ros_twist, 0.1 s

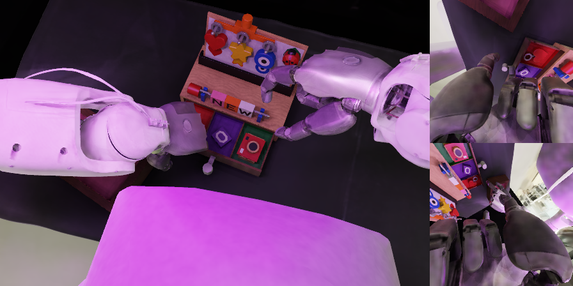R 386 -28 269, -24 44 -87, -87 -49 -1, 44, tips -52 -69 200, -49 -122 199, -26 -77 97, -6 -78 92, 12 -86 82. L 333 130 99, -3 21 -98, 75 -64 -16, 35, tips -49 74 196, -46 120 196, -27 81 95, -5 83 90, 13 89 80. Camera 174 24 794, 27 6 -96, 21 -98 0

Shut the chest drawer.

right_twist: {linear: {x: 0.000, y: 0.000, z: 0.000}, angular: {x: 0.00, y: 0.00, z: 0.00}}
right_gripper: {position: 0.046}
right_thumb: {thumb_x: 0.000, thumb_y: 0.000, thumb_z: 0.000}
right_index: {index_x: 0.000, index_y: 0.000, index_z: 0.000}
right_middle: {middle_x: 0.000, middle_y: 0.000, middle_z: 0.000}
right_ring: {ring_x: 0.000, ring_y: 0.000, ring_z: 0.000}
right_little: {little_x: 0.000, little_y: 0.000, little_z: 0.000}
left_twist: {linear: {x: 0.010, y: -0.116, z: 0.045}, angular: {x: 0.33, y: -0.85, z: -0.66}}
left_gripper: {position: 0.036}
left_thumb: {thumb_x: 0.000, thumb_y: 0.000, thumb_z: 0.000}
left_index: {index_x: 0.000, index_y: 0.000, index_z: 0.000}
left_middle: {middle_x: 0.000, middle_y: 0.000, middle_z: 0.000}
left_ring: {ring_x: 0.000, ring_y: 0.000, ring_z: 0.000}
left_little: {little_x: 0.000, little_y: 0.000, little_z: 0.000}
